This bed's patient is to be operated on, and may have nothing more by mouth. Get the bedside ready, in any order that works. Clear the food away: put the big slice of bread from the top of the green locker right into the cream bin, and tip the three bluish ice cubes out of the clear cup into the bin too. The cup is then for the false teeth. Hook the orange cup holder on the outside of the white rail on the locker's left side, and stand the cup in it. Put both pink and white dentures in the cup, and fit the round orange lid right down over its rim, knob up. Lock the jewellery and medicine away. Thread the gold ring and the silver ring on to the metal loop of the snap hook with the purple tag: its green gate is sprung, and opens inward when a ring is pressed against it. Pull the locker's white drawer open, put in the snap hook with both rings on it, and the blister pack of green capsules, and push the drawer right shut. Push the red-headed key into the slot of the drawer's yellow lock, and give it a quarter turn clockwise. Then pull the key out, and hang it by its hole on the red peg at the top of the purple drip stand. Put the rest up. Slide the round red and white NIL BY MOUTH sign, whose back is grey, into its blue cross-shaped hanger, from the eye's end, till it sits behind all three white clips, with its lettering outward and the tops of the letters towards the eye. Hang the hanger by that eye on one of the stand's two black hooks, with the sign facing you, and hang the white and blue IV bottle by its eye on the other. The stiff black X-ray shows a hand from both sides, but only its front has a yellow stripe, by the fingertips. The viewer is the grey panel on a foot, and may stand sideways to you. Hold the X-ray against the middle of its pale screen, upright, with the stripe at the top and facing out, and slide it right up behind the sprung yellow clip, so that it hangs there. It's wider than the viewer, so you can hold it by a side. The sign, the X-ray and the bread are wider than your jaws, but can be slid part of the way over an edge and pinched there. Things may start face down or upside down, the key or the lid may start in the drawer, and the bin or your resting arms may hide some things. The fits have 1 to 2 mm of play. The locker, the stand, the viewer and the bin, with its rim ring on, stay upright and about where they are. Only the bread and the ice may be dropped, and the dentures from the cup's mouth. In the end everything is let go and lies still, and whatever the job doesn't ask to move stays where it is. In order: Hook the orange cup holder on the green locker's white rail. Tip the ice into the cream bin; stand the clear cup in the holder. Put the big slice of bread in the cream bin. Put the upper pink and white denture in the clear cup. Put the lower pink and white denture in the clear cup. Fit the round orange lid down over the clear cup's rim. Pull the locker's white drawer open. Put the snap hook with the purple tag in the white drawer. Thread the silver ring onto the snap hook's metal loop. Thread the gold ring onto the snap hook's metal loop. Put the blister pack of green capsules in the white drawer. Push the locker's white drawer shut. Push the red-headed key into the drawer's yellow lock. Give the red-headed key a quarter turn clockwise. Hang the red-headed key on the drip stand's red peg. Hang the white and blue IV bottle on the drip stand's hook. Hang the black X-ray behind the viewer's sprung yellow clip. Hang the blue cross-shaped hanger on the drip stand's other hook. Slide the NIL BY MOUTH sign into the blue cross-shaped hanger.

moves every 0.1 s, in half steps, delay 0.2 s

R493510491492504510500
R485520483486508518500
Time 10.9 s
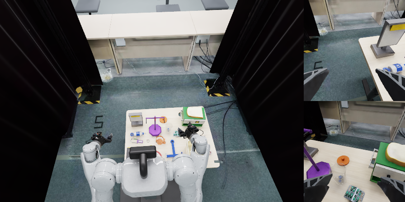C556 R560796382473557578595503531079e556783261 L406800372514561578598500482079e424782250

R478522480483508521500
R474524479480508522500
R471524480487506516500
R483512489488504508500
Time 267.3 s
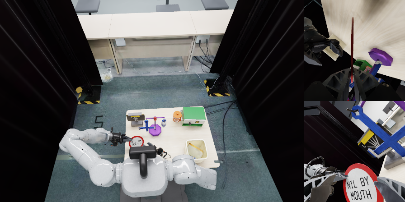C556 R482817356434488574541577549069e584776285 L459816366592539503474553581003e383722328

L574438542556516483498
L567446537551516486498
L549460534538512491498
Re495502481 L535470536526510493498
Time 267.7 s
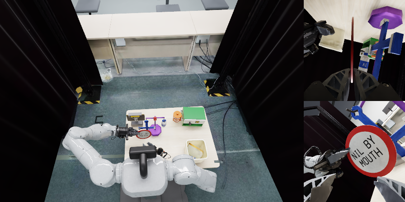C556 R482817356435488575541577548069e583776282 L474805376596528506489516598003e386723331

Re494502476 L518482535514506497498
L508492535
L501496520e502514501
L502498505e496512494
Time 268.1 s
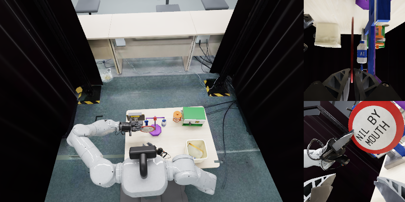C556 R482818356434488575541577548069e582777280 L479799384597524506494500600003e390724335

hold
hold
hold
hold
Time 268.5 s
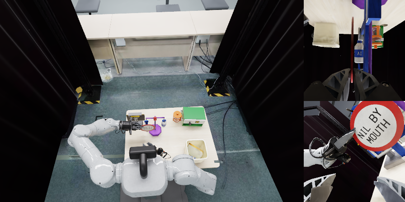C556 R482818356434488575541577548069e582777279 L480799385597523506494500600003e390725335

hold
hold
hold
L496498511499500502498
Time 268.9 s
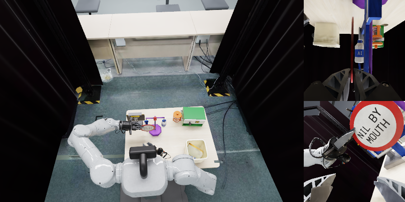C556 R482818356434488575541577548069e582777279 L480799385597523505495500600003e390725335

L492496520500498504498
L494494526
L497494523501500503498
L501498520
L502498518
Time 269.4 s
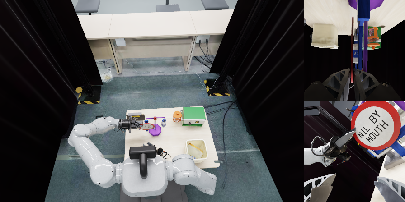C556 R482818356434488575541577548069e582777279 L478799389596526506494500600003e391725336

L502498512
L503500503
hold
hold
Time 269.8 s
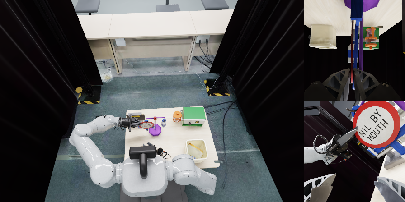C556 R482818356434488575541577548069e582777279 L478799391596526506494500600003e392725337

hold
hold
hold
hold
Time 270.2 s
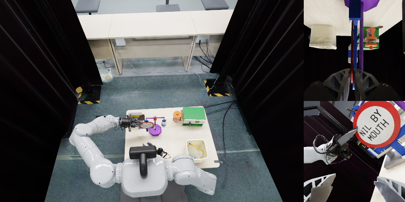C556 R482818356434488575541577548069e582777279 L478799391596526506494500600003e392725337

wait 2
L499506502
L497514501
L497520501
L500522500
L500524500
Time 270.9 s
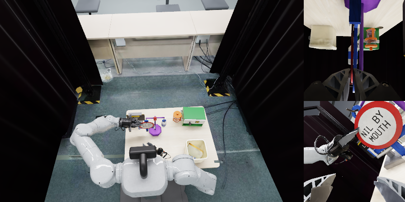C556 R482818356434488575541577548069e582777279 L478801391596526506494500600003e393727338

L499528502
L499530502
L498532499
L498530499
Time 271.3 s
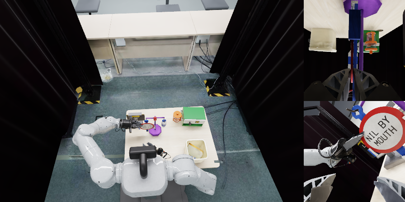C556 R482818356434488575541577548069e582777279 L478806391596526506494500600003e395730338

L499528502
L499520502e502528494
L499516502e498524493
L497508503
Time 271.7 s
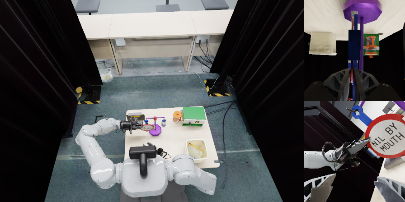C556 R482818356434488575541577548069e582777279 L478812391596526505495500600003e397735339

L497504501
hold
hold
L498500499502502501514
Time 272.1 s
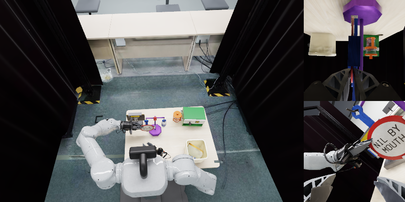C556 R482818356434488575541577548069e582777279 L478813391596526506494500600003e397737338

L498500499502502501512
L500500500500500500508
hold
hold
hold
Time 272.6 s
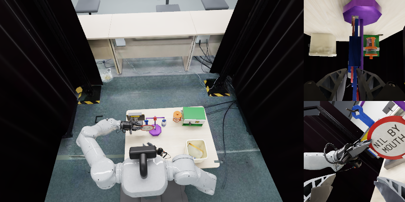C556 R482818356434488575541577548069e582777279 L478813391596526506494499600014e396737338

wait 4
L477494499
L456488498
L444482495
L448478490
L470472467
L489466446
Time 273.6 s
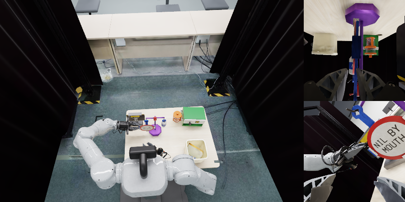C556 R482818356434488575541577548069e582777279 L469810390596526506494500600014e391734334

L501468449e456476459
L502474462e465486463
L502482484
L500494494
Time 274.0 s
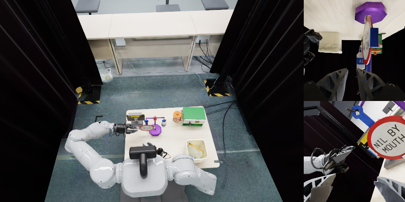C556 R482818356434488575541577548069e582777279 L468805380596526506494500600014e385730329

hold
hold
hold
hold
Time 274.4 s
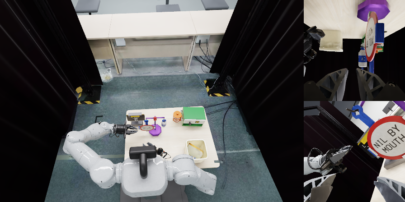C556 R482818356434488575541577548069e582777279 L468804379596526505494500600014e383729327

hold
hold
hold
hold
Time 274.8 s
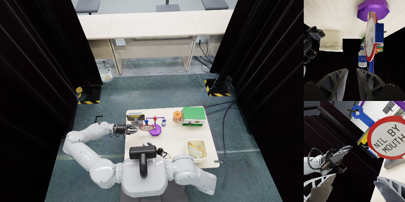C556 R482818356434488575541577548069e582777279 L468804379596526506494500600014e383729327

hold
hold
hold
hold
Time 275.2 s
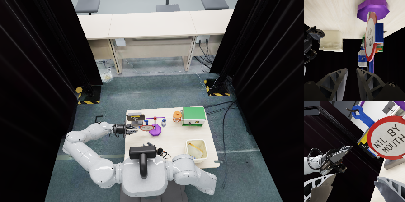C556 R482818356434488575541577548069e582777279 L468804379596526506494500600014e383729327

hold
hold
hold
hold
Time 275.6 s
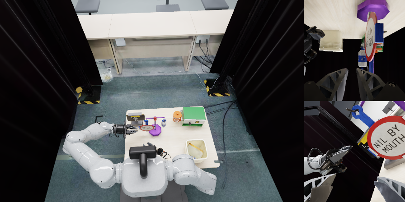C556 R482818356434488575541577548069e582777279 L468804379596526506494500600014e383729327

done
